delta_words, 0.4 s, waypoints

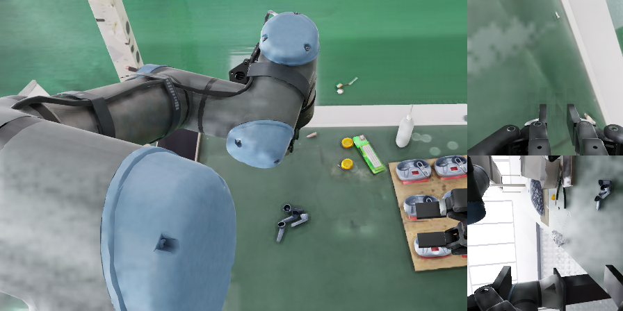R 186 728 339, -98 20 6, 20 98 -2, 87. L 26 836 566, 0 99 16, 42 -14 89, 22. Camera 879, -7 84 54, 100 9 0

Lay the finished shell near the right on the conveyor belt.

R right 0 open 1 L left 26 near 112 tipnear 9 ccw 5
